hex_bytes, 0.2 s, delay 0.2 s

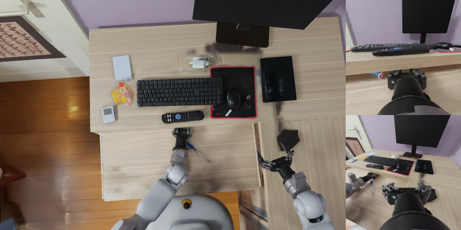R 397 1327 74, -27 61 75, 94 0 34, 102. L 55 1500 238, 13 22 97, 99 0 -13, 34. Camera 1509, 0 99 15, 100 0 0

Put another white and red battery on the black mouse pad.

800800800800800800000825805692800800800CE1
